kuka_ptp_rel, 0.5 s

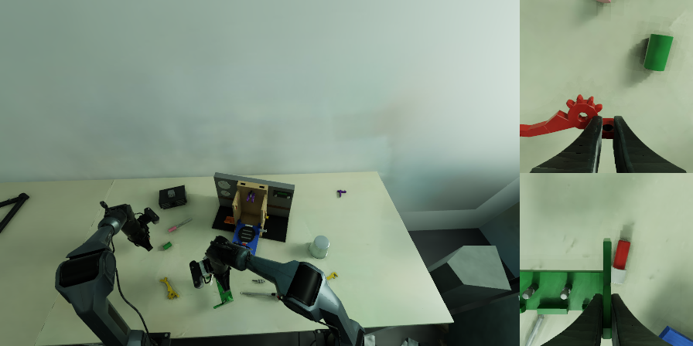R joints 60 120 -94 1 62 -51, 221 84 88, 5 11 -99, 93 35 8, 6. L joints 16 112 -73 -1 57 58, 350 393 65, 0 0 -100, -68 -73 0, 11. Camera -54 -41 936, 66 -3 -75, -3 -100 1

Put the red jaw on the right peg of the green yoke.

R: PTP_REL {A1 -0.33, A2 3.27, A3 2.18, A4 0.90, A5 -3.25, A6 -0.40}
R: GRIP(0.0)
L: GRIP(0.0)
